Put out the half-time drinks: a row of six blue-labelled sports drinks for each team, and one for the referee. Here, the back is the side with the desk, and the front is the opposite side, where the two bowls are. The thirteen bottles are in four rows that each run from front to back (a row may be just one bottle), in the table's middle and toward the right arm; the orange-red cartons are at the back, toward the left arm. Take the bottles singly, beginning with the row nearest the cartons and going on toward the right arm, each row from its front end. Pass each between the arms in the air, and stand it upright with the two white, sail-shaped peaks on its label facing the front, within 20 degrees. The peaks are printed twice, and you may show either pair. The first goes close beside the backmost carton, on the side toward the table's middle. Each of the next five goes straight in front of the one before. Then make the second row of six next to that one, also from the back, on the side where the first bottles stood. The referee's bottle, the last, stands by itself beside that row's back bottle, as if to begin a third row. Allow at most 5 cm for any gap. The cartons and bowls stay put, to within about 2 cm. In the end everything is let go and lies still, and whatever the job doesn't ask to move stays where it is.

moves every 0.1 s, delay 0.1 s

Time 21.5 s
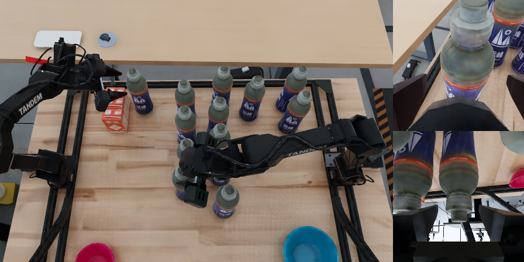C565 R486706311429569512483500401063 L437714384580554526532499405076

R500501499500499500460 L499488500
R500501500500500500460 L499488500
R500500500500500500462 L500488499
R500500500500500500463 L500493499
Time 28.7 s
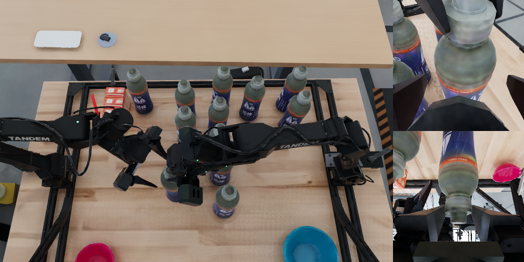C565 R479695307428569499502500400039 L472707307575555463456500410076

L509506496
L509506496
L509507496
L509506496
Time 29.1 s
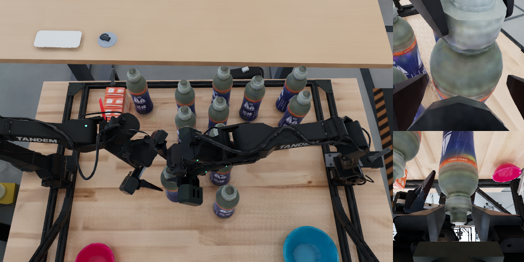C565 R479695307428569499502500400039 L476710305575555463456499410076

L509506496
L509506496
L507505497
L505503497
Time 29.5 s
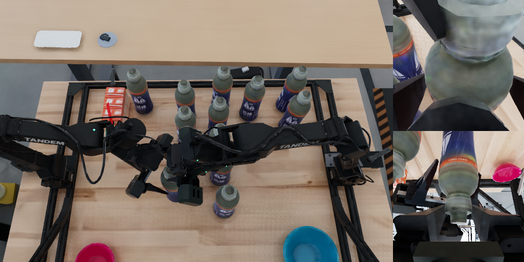C565 R479695307428569499502500400039 L479713303575555463456499410076

L503501499500500500460
L502500500500500500460
L501500500500500500460
L500499500499500500460
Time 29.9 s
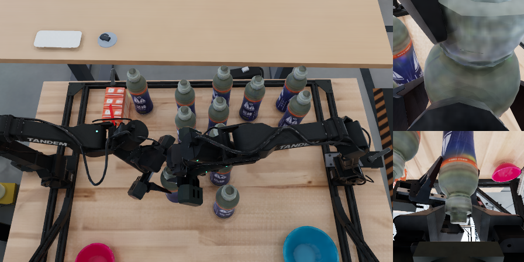C565 R479695307428569498502500400039 L480713303575555463456499410064

L500500500500500500460
L500500500500500500460
R500502500500500500514 L500498500
R500503499500500499511 L500498500500500499490
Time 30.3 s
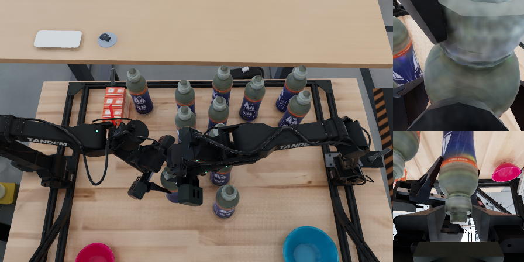C565 R479695307428569498502500400039 L480713303575555463456499410064

R503500500500500499509 L501498500
R505498500 L501497501
R506500501 L501496501
R505500499 L501496500
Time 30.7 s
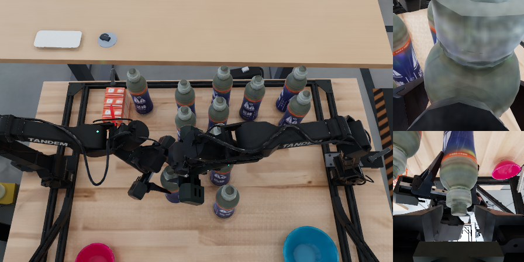C565 R480692307427568498502500400048 L480714303574556463456499410064

R505500499 L501497500
R505500500 L500497500
R504499500 L500498500
R503500500
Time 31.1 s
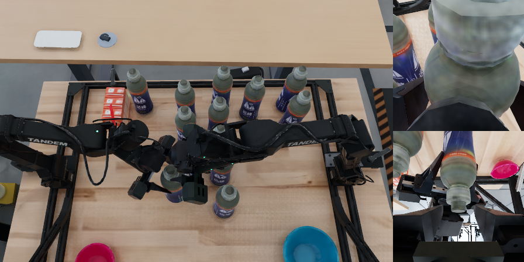C565 R482690307427568498502500400048 L480714303575555463456499410064

R503501500
R503502499
R503501500
R503501500
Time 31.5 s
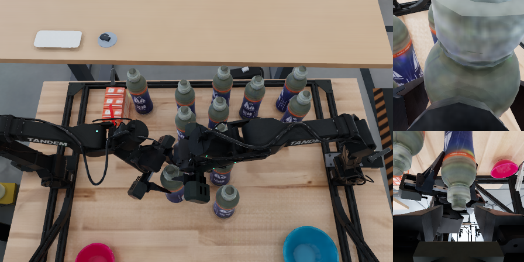C565 R483689307427568498502500400048 L480713303575555463456499410064

R503501500
R503501500500500499532
R503502500500500499532
R503501499500500499521
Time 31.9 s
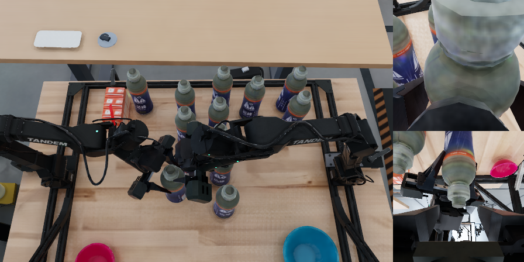C565 R484687307427568498502500400067 L480713303575555463456499410064

R503501500
R503501500
R503501500
R502502499
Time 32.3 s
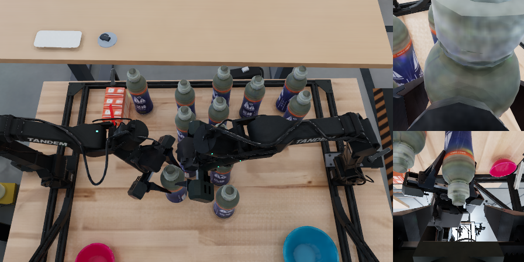C565 R486686307426568498502499400079 L480713303575555463456499410064

R501504499
R500504500
R500504500
R500504500
R500505500
R500504500
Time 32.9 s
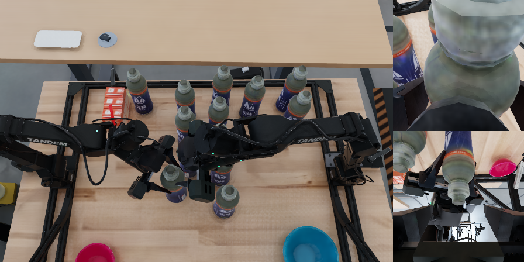C565 R486686307427568498502500400079 L480713303575555463456499410064

R500503500
hold
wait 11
L498500503500497500490
L491499511500489501490
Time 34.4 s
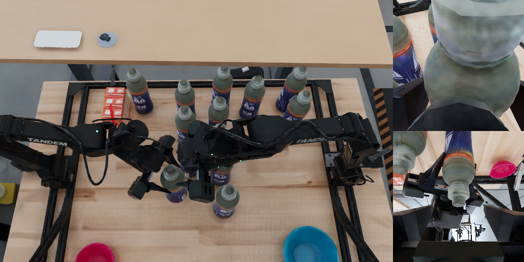C565 R486687307427568498502500400079 L480713303575555464457499410064

L481499521500481501490
L475500528499475501490
L472502531499473500490
L475502527499476499490
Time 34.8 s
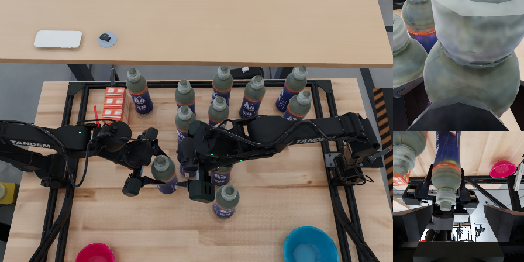C565 R486687307427568498502500400079 L473713311581556485482499402064

L483501518499484499490
L492501508499493499490
L498500502
hold
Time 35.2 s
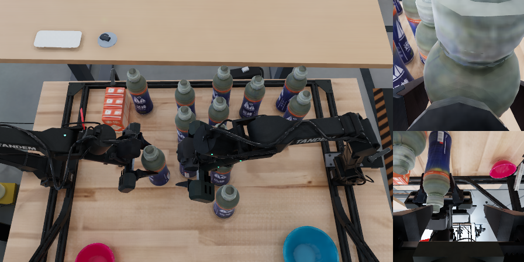C565 R486687307427568498502500400079 L468714317583555500501499400064

hold
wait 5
L499502512500494501490
L495507543499479502490
L484513579499460502490
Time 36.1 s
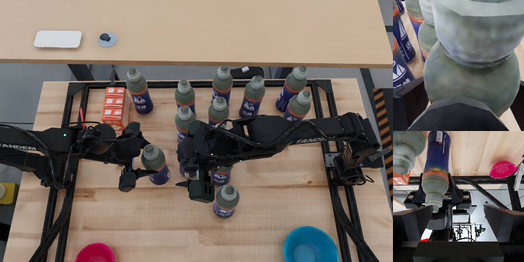C565 R486687307427568498502500400079 L468714320583555505506499400064

L467516601499447501490
L453514599499445500490
L449510580500452499490
L462506549501469499490
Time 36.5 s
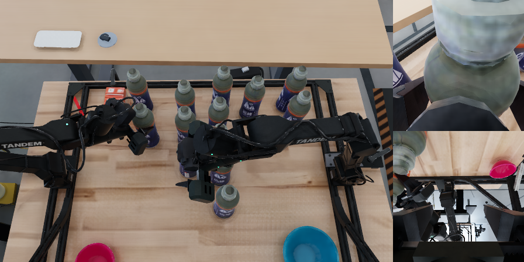C565 R486687307427568498502500400079 L453720361556556561574499433064

L483502520501487499490
L497500504
hold
hold
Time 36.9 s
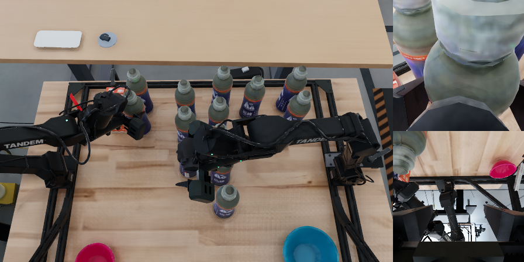C565 R486687307427568498502500400079 L450720366549555567581499441064

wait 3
R500502501500502499500
R501506506499507498500
R503511513498514496500
R505516519498521495500
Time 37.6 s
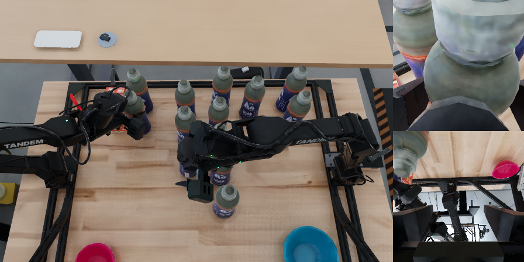C565 R486688309429570504493498400079 L449720367549555568581500442064

R506518522499525496500
R508517525499528497500
R510516525500529498500
R511513524501528500500
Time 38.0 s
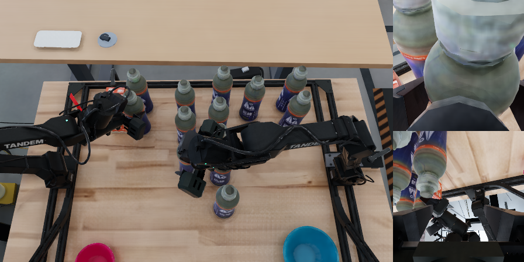C565 R489694317437573525462499408079 L449720367549555568581500442064

R510510522502525502500
R509507518503522503500
R508504514503517503500
R505503508502510502500
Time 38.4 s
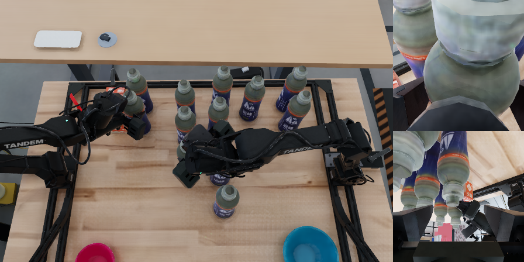C565 R493698324447570548433500425079 L449720367549555568581500442064

R502501503500504501500
hold
hold
hold
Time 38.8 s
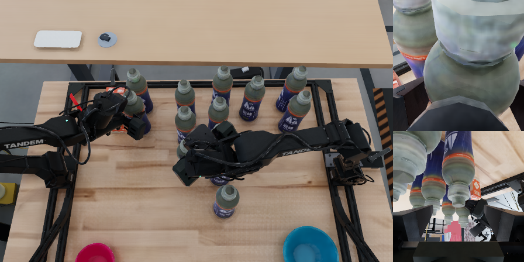C565 R494698326449569551429500429079 L449720367549555568581500442064

hold
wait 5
R499502501500500500483 L500504499
R498504503500500500483 L500507499
R497505503500500500489 L499510499
